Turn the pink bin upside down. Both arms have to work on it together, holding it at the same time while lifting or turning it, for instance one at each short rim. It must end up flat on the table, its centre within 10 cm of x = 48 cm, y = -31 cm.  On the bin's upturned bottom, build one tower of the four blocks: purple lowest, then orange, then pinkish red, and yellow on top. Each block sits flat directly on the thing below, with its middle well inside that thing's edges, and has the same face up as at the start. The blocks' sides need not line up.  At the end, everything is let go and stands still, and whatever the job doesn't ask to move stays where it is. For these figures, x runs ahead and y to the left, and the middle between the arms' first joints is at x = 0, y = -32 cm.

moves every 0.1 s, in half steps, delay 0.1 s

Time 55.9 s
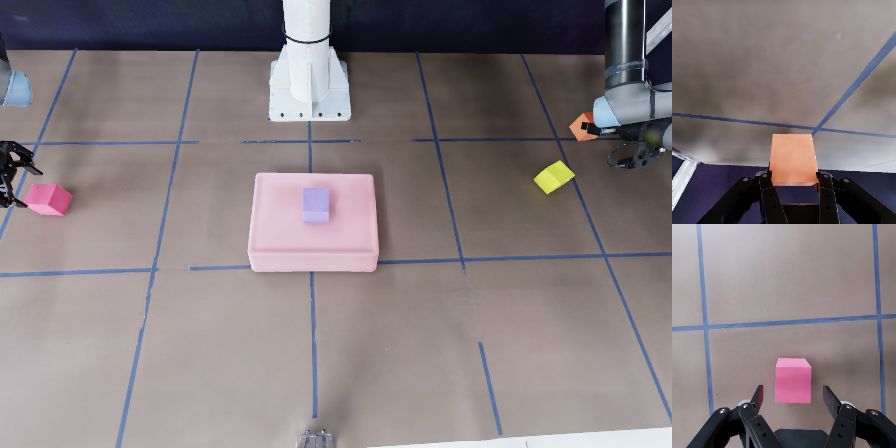C564 R324683349499600501499499600088 L704683429483566573403501476054

L409398345499506498490
L379352306499506498490
L399372341499506498490
L384340337499506498490
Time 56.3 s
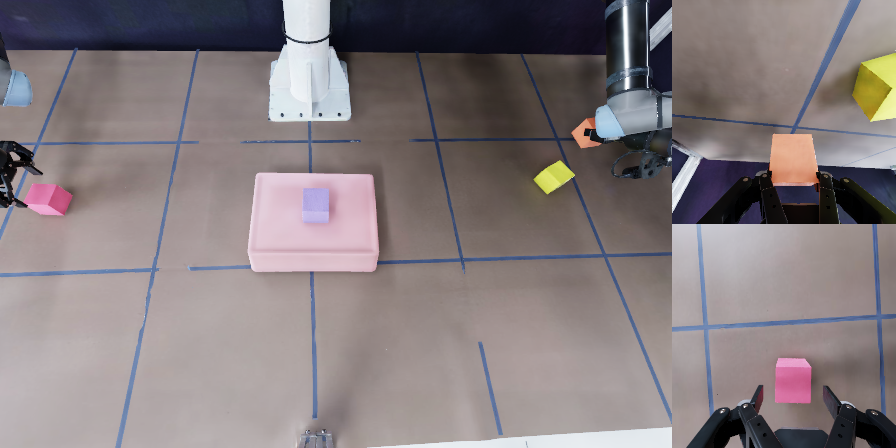C564 R324683349499600501499499600088 L693671411484567573402501478054

L378318343499506498490
L402350379
L399336387
L408344407499504498490
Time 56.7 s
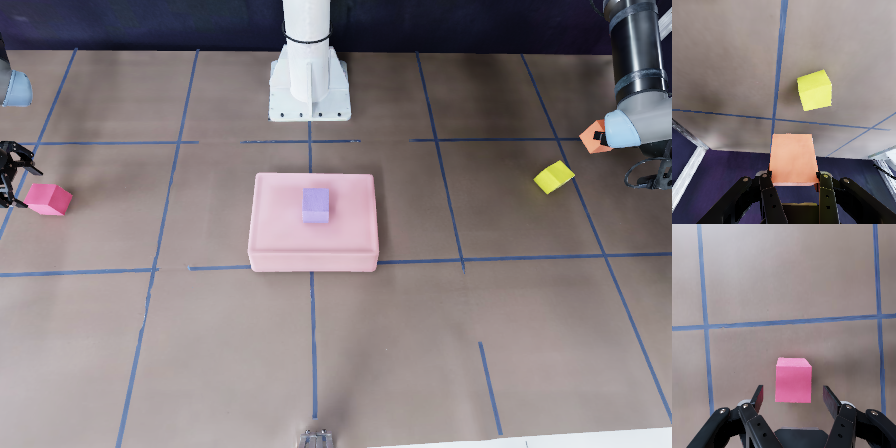C564 R324683349499600501499499600088 L680652394486567573402502480054

L421364427
L444400450
L466436471
L483466486
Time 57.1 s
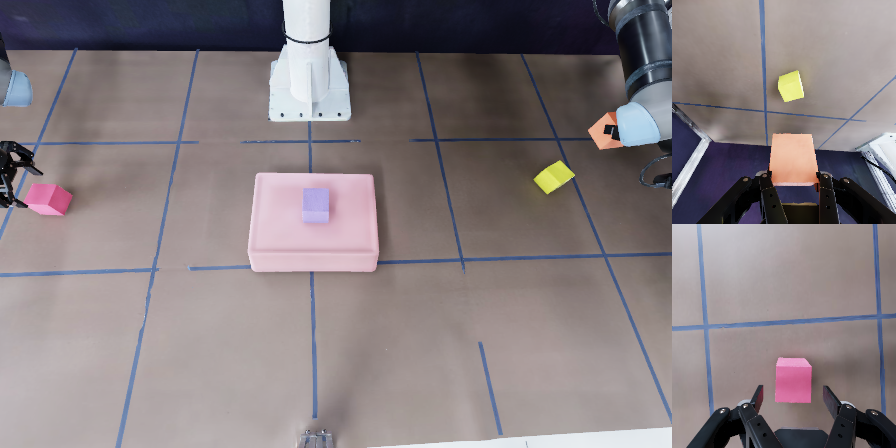C564 R324683349499600501499499600088 L671638385488567573402502481054

L492482492
L498492496
hold
L503504501
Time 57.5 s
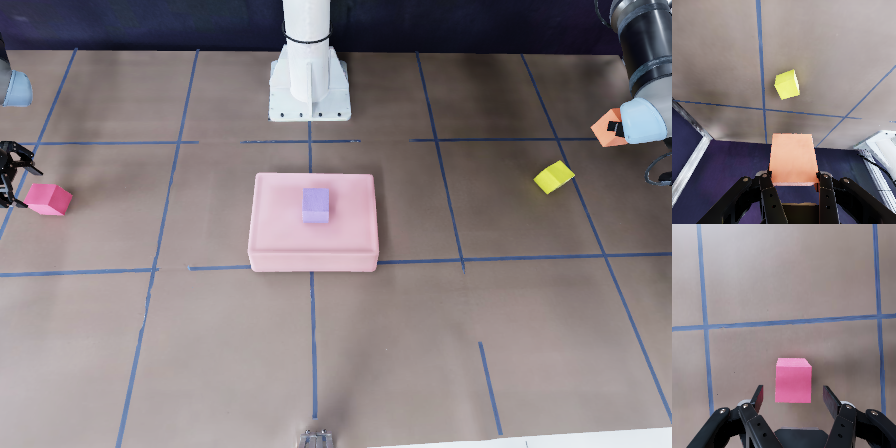C564 R324683349499600501499499600088 L669635384488567573402502482054

L503506503
L503506503
L503506503
L502506504
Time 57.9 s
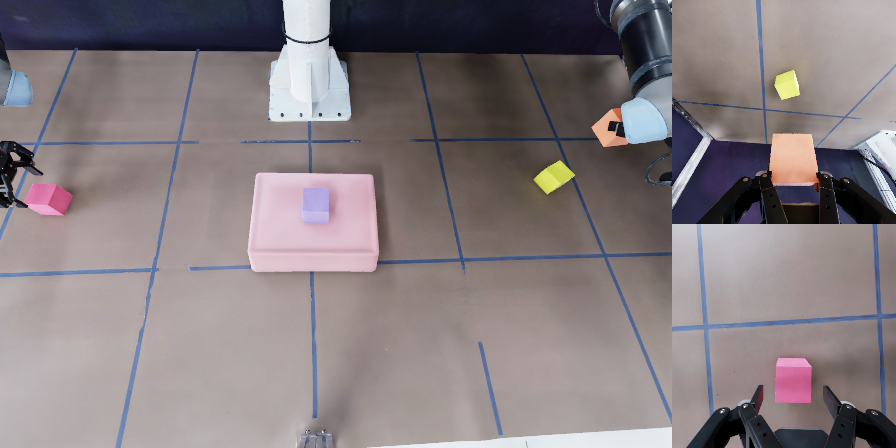C564 R324683349499600501499499600088 L670635384488567573402502482054

L501504502
hold
hold
hold
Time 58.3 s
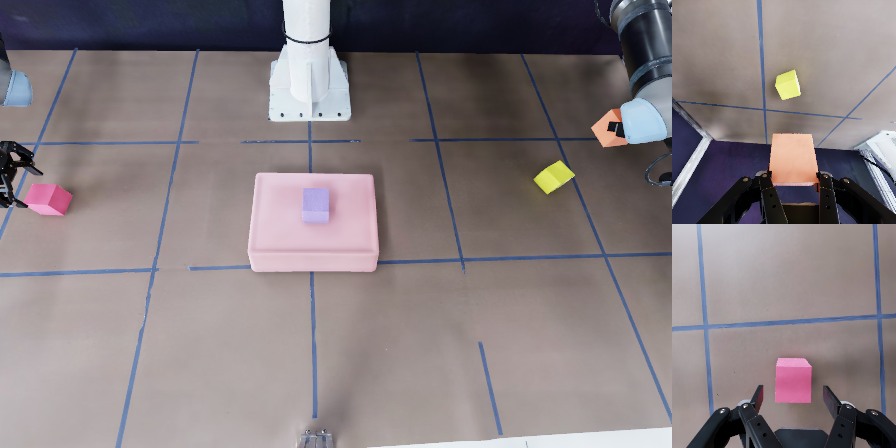C564 R324683349499600501499499600088 L670636385488567573402502482054

L492502491
L472508464499502498490
L436518423499504498490
L390530376498506496490
L335542334496508495490
